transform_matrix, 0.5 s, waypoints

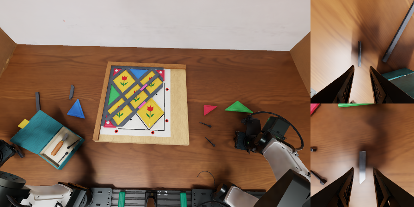R 228 -378 28, 34 -5 -94, -15 -99 0, 42. L 156 550 70, 32 17 -93, 74 -66 14, 32. Camera 48 -1 751, 43 -1 -90, 1 -100 2
right matrix: 0.927 -0.152 0.343 0.228 -0.143 -0.988 -0.053 -0.378 0.347 0.001 -0.938 0.028; gripper: 0.042
left matrix: 0.589 0.741 0.322 0.156 0.734 -0.657 0.169 0.550 0.337 0.137 -0.932 0.070; gripper: 0.032

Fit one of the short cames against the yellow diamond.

right matrix: 0.931 -0.160 0.329 0.228 -0.151 -0.987 -0.054 -0.377 0.333 0.001 -0.943 0.012; gripper: 0.041
left matrix: 0.590 0.740 0.323 0.156 0.734 -0.658 0.169 0.550 0.337 0.138 -0.931 0.070; gripper: 0.033
